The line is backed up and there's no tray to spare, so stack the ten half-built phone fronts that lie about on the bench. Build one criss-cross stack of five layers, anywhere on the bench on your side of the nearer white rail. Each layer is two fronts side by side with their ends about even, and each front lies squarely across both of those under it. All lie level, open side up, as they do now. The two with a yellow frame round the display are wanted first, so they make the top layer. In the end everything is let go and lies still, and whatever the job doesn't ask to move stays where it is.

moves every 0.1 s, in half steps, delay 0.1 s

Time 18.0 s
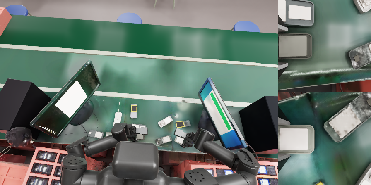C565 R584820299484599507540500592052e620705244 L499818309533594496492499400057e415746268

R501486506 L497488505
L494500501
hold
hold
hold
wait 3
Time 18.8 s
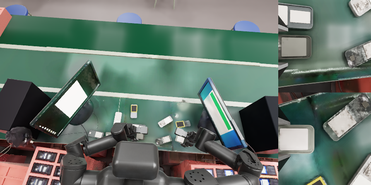C565 R584818299484598507540500592052e621703244 L498817309533594497492500400057e413744270

R473488506500490500490 L486496512500510502500
R445478512500480500490 L469490527501518504500
R439478515500480502490 L467490535503516506500
R441484514500478502490 L468492533503518506500
R436486515500472500490 L468494531503524506500
R436488515500474500490 L468494533503520506500
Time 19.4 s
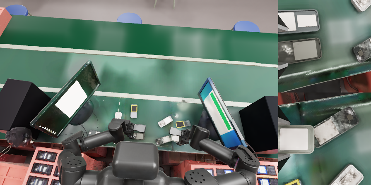C565 R571814302484599503522501598052e619705249 L491815314529595491474499403057e410740275

R436490515502474502490 L467496535503520508506
R434492516502470500490 L467496535505526507506
R443494512500474502490 L470496531505520505500
R441494514500472502490e479522525 L470496531503520506500
R439494515500468500490e474526530 L466498531503526508500
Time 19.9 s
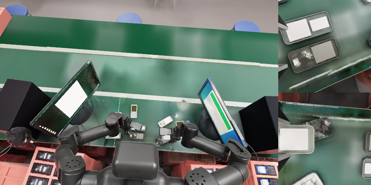C565 R557812306483599499498500600052e614710257 L484814320522597488455499411061e406734281

R447496510500478502490 L472498530505518505500
R451498511500476500490 L472498530505520505505
R443500514500466500490 L468498529505530507505
R428498518502460502490 L463498538507532507506
R436498519502462500490 L465498537507532507500
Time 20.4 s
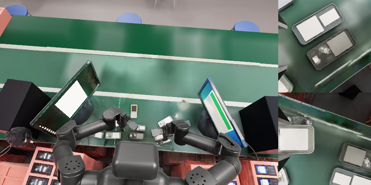C565 R542811309483598495470500595052e607714266 L477814327514598488435500424066e405729286

R438498517500460500490 L465500535507532507500
R442500516500460500490 L468498533509532507500
R448502516502462500490 L468500531509532507500
R450502515502462500490 L472500530509532505500
R454502515500462500490 L474500530509532505500
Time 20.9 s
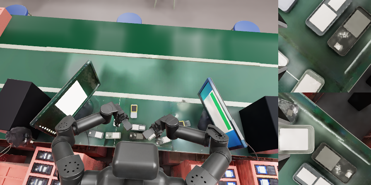C565 R528811312486598489441500581052e598715276 L470815333506599491417500444068e405724291

R456502514502462500490e458510530 L478498527509532505500
R462502514502462500490e459510526 L481500523509532505500
R461502510500462500490 L483500523508532503500
R467502511500462500490 L485500520508534503500
R471502510500462500490 L487500520508532503500
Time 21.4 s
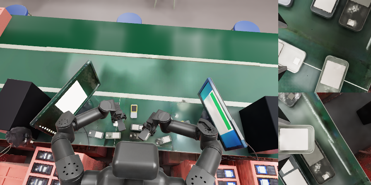C565 R517812314490598485415500553052e587716284 L463815339500600498403500474068e406720295

R485504508502478498490 L496498513506518501500e505498503
R487502508502478498490 L495498511506518499500e502500502
R486504504500474500490 L497502507504522499500
R485502508500476500490 L493502507504520501500
R489502508502478500490 L497498508506518499500
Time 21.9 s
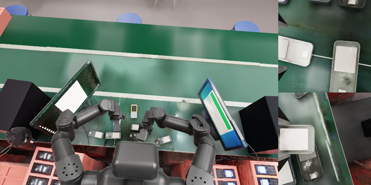C565 R513813316494598483405500532052e579715289 L461816341499600503400499493068e406718296

R491502505502478500490 L499500506506520499500
R490502503500478500490 L495500507504520499500
R493502505500484500490 L497498507504514499500
R493502505500484500490 L497498508504514499500
R492502503500480500490 L497500505504516499500
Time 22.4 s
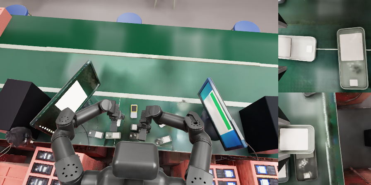C565 R511813316498598482401500515052e573714292 L461816342501600507400500509068e406717297

R492502503502486500490e486506502 L497500505504510501500
R496500503e497508496
hold
hold
hold
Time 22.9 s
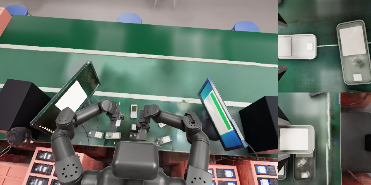C565 R510813317499599483400500509052e570715293 L460816343501600509401499513068e407716298

hold
R498514500 L500512502
R494526503 L500526500
R494532503 L503532495
R498530500 L503534493498498498500
R500524498 L503526495
R500518498 L501520496
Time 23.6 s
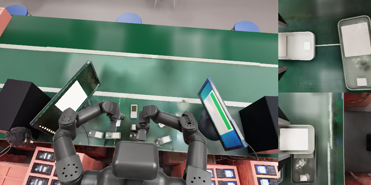C565 R509819317499599483400500509052e567717292 L459822344501600509401500512068e409718298

R498510500498500500514 L505512495498500500462
R500504500500500500510 L503506495498500500462
R500500500500500502508e503506495 L503502495500502500472
L503502495500502500482
L503502495500500500482
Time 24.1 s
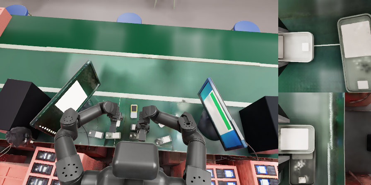C565 R509820317498598483400500508060e566718292 L460823343501600509401500513049e410719298

L502502498500500500482
R500478502 L502478498
R498454502 L502456498
R497464505 L501464504
R499486504 L499484508
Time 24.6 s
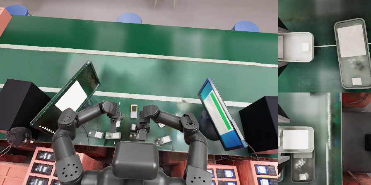C565 R509815317498598483400500508060e569717292 L460819343501600509401500513049e408718298

L500496502
L500496502
L501496504
L501496504
hold
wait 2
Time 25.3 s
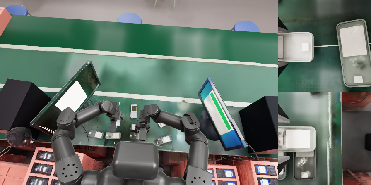C565 R509815317498598483400499508060e571716292 L460818343501600509401499513049e407717298

hold
R527494488500512500500 L518486485
R555488478500524500500 L536472473
R552492482500520498500 L535478475
R548494481500522500500 L534486471498498498490
R553494478500530502500 L539488464
R550500481498524500500 L536494469
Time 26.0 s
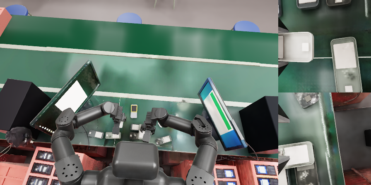C565 R522813313495599484404500529060e585715285 L468812337500600509401499511049e407718297

R544500480498526500505 L538498468
R551498478500536500505 L546496465
R565502476500540500506 L555498458
R557504476498540502500e556504437 L551500460
R551504478498540502500e548506439 L545502463500498498490
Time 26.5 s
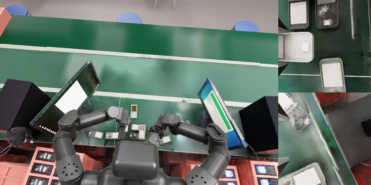C565 R535813309490599486417500556066e600715274 L478811330500600509401499511049e409721296

R549506477498540500500 L544502465
R542508480500540500500 L538504466
R536508483500538500500 L534506471
R522504487500522500500 L521506481
R517504492500522500500 L518506483
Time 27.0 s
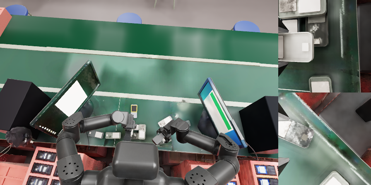C565 R546814304487599489438500579066e608715263 L486811324501600509400500510049e412724295

R515504494500526502500 L516506486
R519506491500524500500 L518506483
R515506494500524500500 L516506484498500500490
R509506495500522500500 L512506486
R509504495500520500500 L510506488
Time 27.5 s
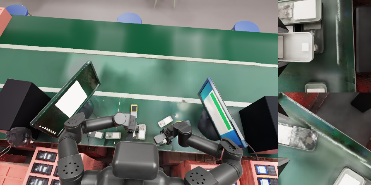C565 R549815303485599493457500590066e611715258 L489812321501600509400500510049e414725295

R507504495500518500500 L509506491e505514491
R508504497500518500500 L508506489500498500490e507514491
R506506497500520500500 L510506488
R506504497500516500500 L509506491
R502502498498506502500 L505504493
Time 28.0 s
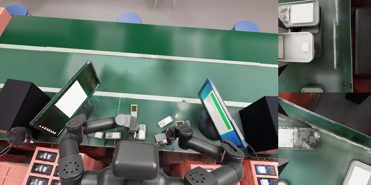C565 R551816302484599495472500596066e611715256 L491813320501600509400500508049e415727294

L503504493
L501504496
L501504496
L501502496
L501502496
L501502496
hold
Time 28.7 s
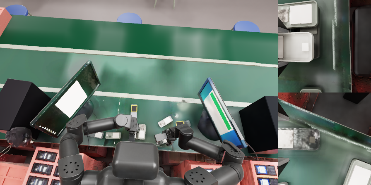C565 R551816302483598495472500596066e611715256 L491813320501600509400500509049e415727294

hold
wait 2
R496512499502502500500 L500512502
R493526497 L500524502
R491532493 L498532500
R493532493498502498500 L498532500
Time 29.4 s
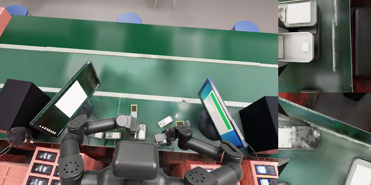C565 R551819302483598496473499596066e611717256 L491816320501600509400500509049e416728293

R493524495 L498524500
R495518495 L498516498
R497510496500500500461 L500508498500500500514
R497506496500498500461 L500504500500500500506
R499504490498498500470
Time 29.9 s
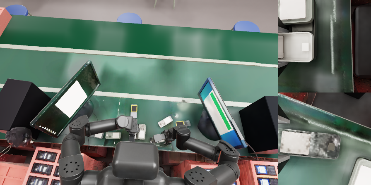C565 R550823304483599498474498597048e609719257 L491820320501600509400500509056e418729293

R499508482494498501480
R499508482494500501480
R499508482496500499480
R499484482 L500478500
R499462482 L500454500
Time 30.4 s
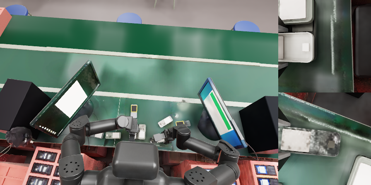C565 R550822302484599496474499597048e609718257 L491819319500600509400500509055e418729293

R499468494 L499462506
R498486502 L497484508
L497498505
L498498502
L498498502
L498498502
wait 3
R500510500
R500520500
